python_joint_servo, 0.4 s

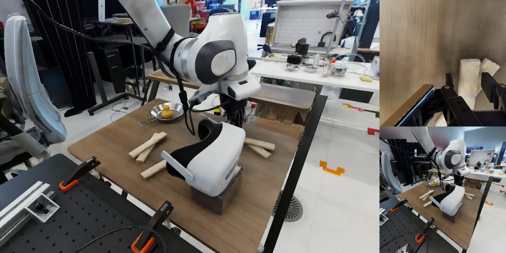R joints 5 49 -15 -99 10 153 67, 681 -116 27, 11 -12 -99, 98 19 9, 40. Camera 196 -318 404, 65 52 -55, 60 -80 -4
arm.servo_j([0.096, 0.851, -0.254, -1.725, 0.183, 2.672, 1.163])
arm.gripper.move(0.040)

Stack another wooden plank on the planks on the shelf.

arm.servo_j([0.092, 0.855, -0.251, -1.719, 0.182, 2.673, 1.165])
